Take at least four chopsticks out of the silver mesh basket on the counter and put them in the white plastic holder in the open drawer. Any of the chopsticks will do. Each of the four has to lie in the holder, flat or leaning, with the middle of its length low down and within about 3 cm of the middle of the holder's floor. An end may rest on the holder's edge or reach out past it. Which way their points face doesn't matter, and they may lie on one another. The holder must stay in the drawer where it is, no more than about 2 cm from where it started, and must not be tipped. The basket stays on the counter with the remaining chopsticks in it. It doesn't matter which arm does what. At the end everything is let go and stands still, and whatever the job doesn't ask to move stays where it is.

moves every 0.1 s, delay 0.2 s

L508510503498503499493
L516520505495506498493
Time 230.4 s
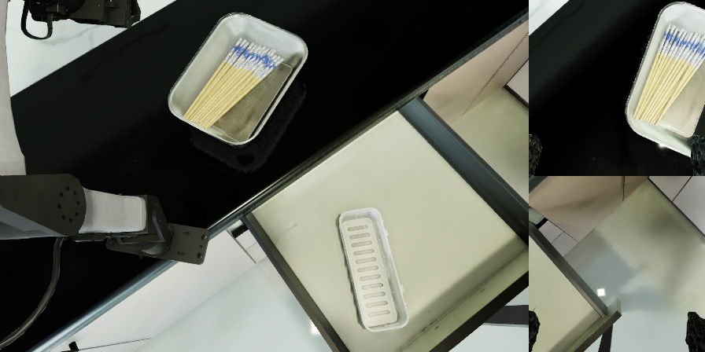C570 R651605316507589546599500483094 L432605354505588547599502485094

L523531508493509498482
L529534511493511497485
L531535513493511496492
L524523511496508496500
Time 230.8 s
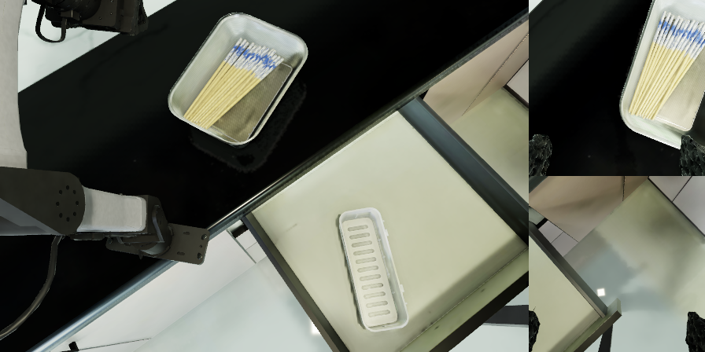C570 R651605316507589546599500483094 L437613355508592539598500479074

L524523512496509496485
L526525511496510496485
L531533511494512496492
L526528509494510496500
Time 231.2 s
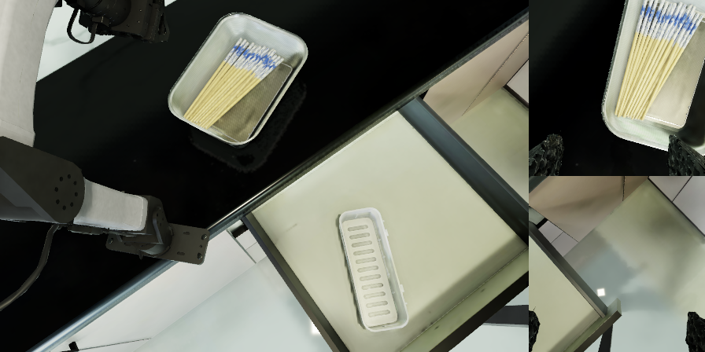C570 R651605316507589546599500483094 L443621358513594532596497471059

L526528509495510497485
L527528510495511497485
L531534509493513497492
L525528507493511497500
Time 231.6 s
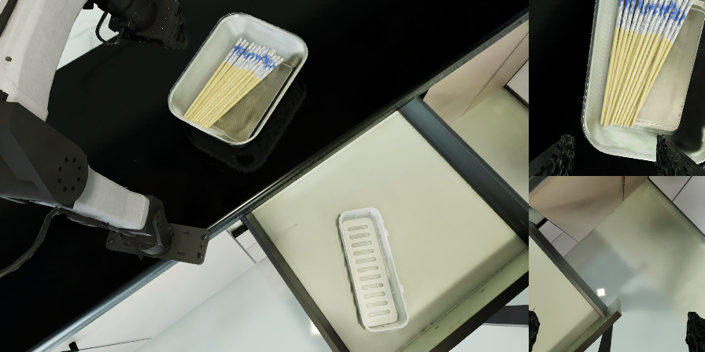C570 R651605316507589546599500483094 L450630361517596524593493463045

L525529506493511497495
L526530506493512497495
L530535506492514497500
L525530504493512497500
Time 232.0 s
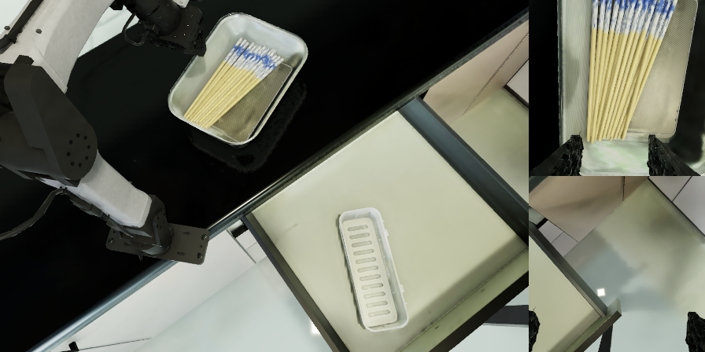C570 R651605316507589546599500483094 L457640364520597515588489455040

L524530504493512498500
L524530503493512498500
L525533503491513498500
L523528504492512498500
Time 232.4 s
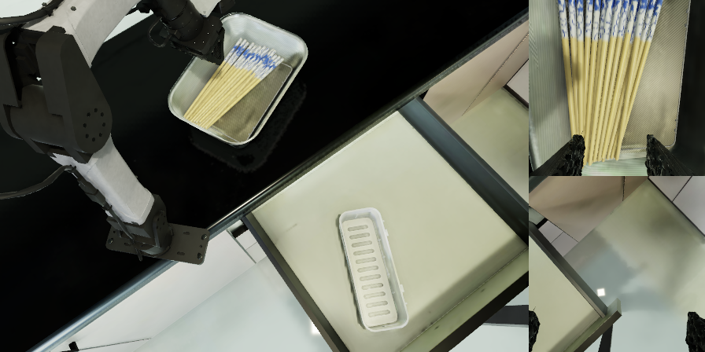C570 R651605316507589546599500483094 L463651366521598505583485447040

L519520505495510497500
L516512506497509497500
L513509504498508497500
L512509503497507497500
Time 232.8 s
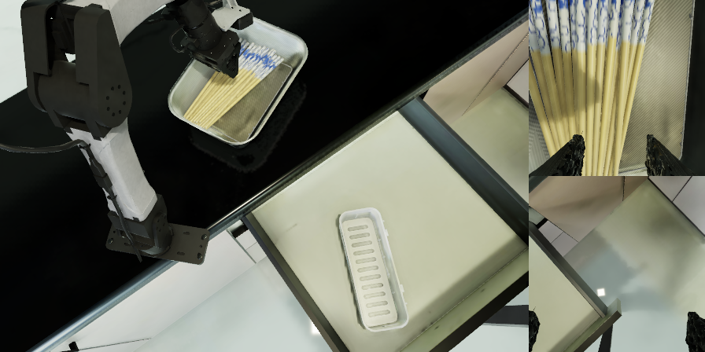C570 R651605316507589546599500483094 L467661367520598495578481441040

L511507501497507497500
L510506501497506497500
L510505501498506497500
L510505501498505498500
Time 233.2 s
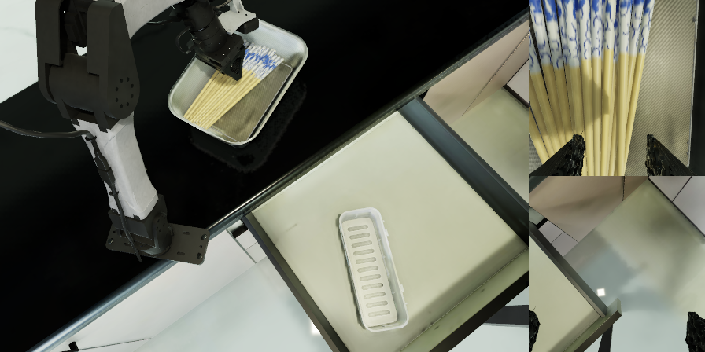C570 R651605316507589546599500483094 L469664367520598492575479437040

L511506501497505498500
L510504501497504498500
L508501500498504498500
L507498499499503497500
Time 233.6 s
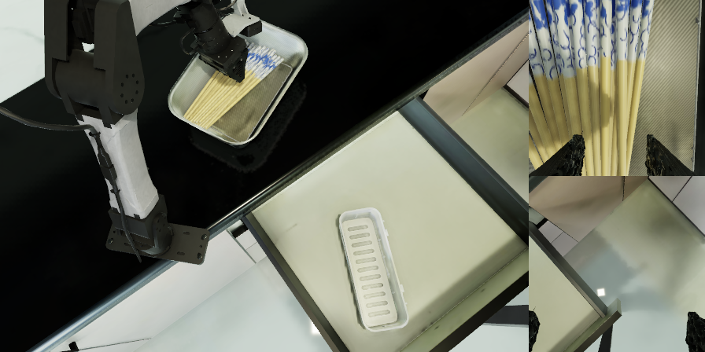C570 R651605316507589546599500483094 L470667368520598490574479436040

L507497499499503497500
L507497499499502497500
L506497498498502498500
L505497498498502498500
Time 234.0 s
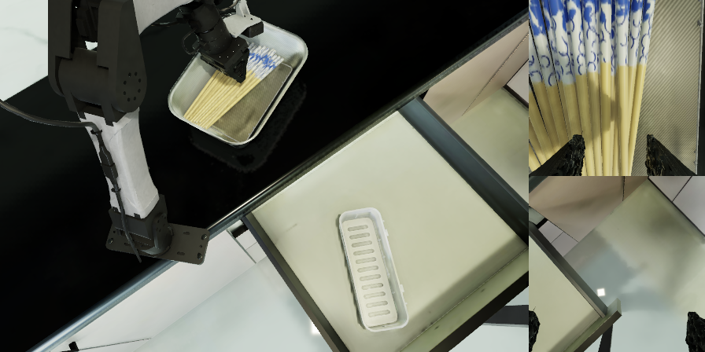C570 R651605316507589546599500483094 L470667368520597490573478435040

L504499498
L501501495497501500500
L499502494497500501500
L498501495
